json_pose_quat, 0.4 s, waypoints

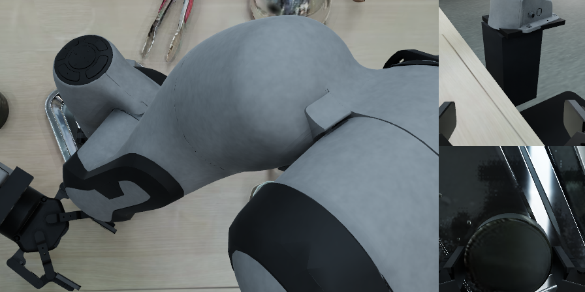R 415 114 22, -1 -1 -100, -2 -100 1, 64. L 233 145 99, -47 -80 -37, -86 50 0, 85. Camera 113 -34 893, 34 0 -94, -1 -100 0
{"right": {"position": [0.415, 0.114, 0.022], "rotation": [0.004, 1.000, -0.009, -0.003], "gripper": 0.064}, "left": {"position": [0.233, 0.145, 0.099], "rotation": [0.488, 0.413, -0.716, 0.279], "gripper": 0.085}}

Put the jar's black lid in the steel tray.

{"right": {"position": [0.413, 0.113, 0.023], "rotation": [0.001, 1.000, -0.009, -0.003], "gripper": 0.085}, "left": {"rotation": [0.488, 0.413, -0.717, 0.279]}}
